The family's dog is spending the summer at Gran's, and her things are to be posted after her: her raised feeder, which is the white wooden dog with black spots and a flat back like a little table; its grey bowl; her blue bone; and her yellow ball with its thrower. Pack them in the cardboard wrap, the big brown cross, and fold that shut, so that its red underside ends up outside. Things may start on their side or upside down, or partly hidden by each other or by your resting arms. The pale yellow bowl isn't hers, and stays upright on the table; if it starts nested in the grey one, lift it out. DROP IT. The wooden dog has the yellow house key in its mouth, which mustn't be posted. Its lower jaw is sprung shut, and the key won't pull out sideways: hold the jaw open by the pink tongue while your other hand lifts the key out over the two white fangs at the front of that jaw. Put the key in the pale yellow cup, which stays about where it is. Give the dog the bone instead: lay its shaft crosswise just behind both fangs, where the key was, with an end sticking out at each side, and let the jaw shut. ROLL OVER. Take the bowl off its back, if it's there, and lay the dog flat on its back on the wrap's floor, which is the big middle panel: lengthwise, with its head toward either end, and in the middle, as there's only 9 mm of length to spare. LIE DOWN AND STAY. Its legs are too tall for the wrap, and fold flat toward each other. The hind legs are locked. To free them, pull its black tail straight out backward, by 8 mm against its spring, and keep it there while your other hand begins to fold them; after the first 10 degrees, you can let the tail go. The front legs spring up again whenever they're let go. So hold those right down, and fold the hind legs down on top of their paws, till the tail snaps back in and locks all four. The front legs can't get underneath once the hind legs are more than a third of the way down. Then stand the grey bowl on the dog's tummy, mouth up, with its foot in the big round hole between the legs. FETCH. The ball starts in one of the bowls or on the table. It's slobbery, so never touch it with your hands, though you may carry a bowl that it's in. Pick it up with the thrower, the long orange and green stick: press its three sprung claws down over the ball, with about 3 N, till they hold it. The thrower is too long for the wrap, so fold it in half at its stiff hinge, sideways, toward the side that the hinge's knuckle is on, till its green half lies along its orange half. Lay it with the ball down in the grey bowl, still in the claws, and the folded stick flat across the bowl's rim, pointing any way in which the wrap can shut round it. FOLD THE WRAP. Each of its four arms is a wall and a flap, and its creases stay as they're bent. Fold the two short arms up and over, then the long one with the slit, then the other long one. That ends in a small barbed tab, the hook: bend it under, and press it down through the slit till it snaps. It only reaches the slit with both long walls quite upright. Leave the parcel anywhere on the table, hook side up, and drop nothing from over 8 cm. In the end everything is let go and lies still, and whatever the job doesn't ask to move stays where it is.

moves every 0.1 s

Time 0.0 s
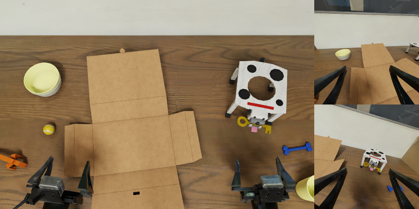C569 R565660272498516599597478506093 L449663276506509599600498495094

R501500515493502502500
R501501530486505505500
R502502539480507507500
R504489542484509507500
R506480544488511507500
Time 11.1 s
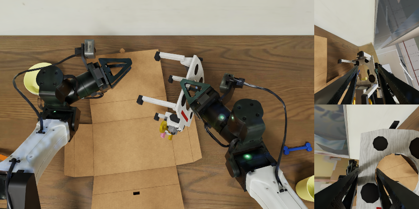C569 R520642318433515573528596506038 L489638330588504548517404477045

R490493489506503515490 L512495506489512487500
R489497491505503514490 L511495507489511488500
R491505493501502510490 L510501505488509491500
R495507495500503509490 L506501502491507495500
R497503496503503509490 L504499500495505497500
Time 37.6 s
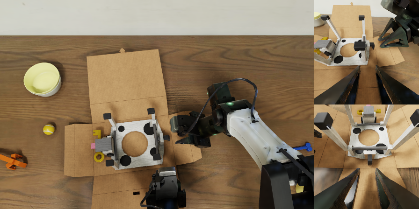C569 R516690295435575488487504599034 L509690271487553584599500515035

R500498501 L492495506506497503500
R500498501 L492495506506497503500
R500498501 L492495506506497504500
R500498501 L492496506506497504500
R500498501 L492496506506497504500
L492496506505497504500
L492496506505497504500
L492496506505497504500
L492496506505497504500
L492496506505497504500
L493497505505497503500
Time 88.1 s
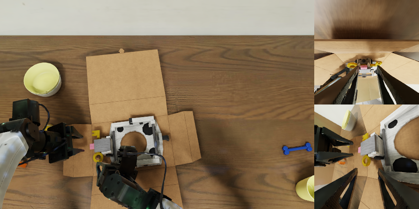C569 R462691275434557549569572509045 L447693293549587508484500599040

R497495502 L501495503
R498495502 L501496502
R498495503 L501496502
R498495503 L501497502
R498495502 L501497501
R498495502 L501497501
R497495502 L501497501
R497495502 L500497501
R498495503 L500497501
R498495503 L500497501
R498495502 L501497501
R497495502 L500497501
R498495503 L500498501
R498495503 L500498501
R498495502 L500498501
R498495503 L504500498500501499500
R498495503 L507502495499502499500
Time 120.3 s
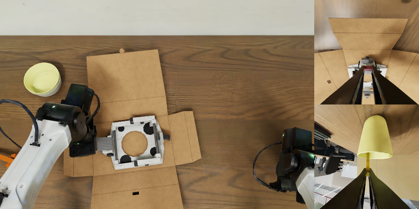C569 R613676253579555472529506595006 L454690291501600494485506599018

R500503512505499499494
R500505512504499499494
R500506511504499499494
R501505511504500499494
R501501511504500499494
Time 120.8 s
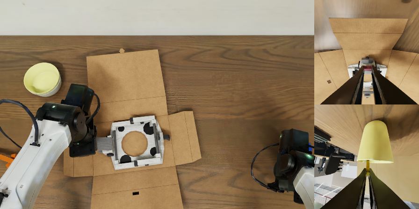C569 R613679253579555472529506595006 L454690291501600494485506599018

R501499512505500499494
R501497512506499498494
R501497512506499498494
R501497511505499499494
R501496512505499499494
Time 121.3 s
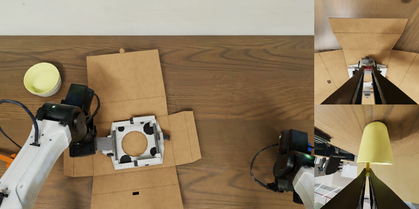C569 R613680253579555472529506595006 L454690291501600494485506599018

R501496512505499499494
R501496512505499499494
R501495512505499499494
R501495512505499499494
R500496511504499499494
R500495511504499499494
R500496511504499499494
R501495510504500499494
R501495510504500499494
R501496510504500499494
R501496511505500499494
R501495510504500499494
R501495510504500499494
R501495510504500499494
R501495511505500499494
R502493516507500498494
R502492519508500498494
R502491522509499498494
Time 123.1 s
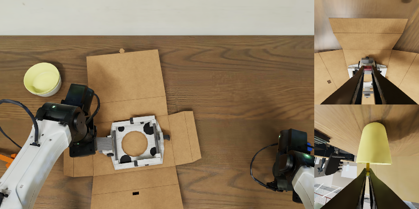C569 R613680254579555473529505596006 L454690291501600494485506599018

R503490521509499498494
R503490519508500498494
R502490517507500498494
R502492514506500499494
R501493510504500499494
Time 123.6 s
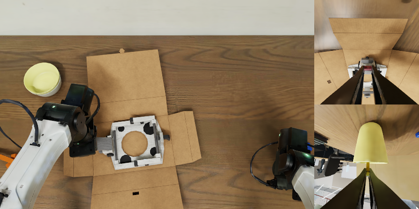C569 R613680255580555474529502596006 L454690291501600494485506599018

R501495507503500499494
R501496506502500499494
R501496505
R501496506
R501496506
R501496506
R501496505
R501496506
R501496505
R501496506
R501496506
R501496505
R501496505
R501496505
R501496505
R501496505
R501497505502500500516
R501497505502500500516
R501497505502500500512
R501497505
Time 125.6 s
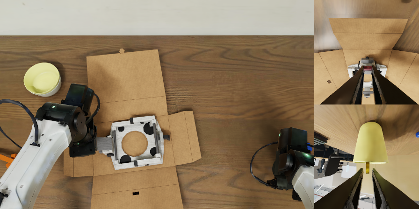C569 R613680256580555474529502596021 L454690291501600494485506599018

R501497505
R500497505
R500498503
hold
hold
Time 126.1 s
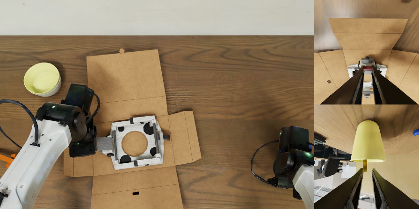C569 R613679257580555475529501596021 L454690291501600494485506599018

hold
R490481503502501500500
R480461506503503500500
R484466511512509498500
R492480513522515497500
R496495507523519498500
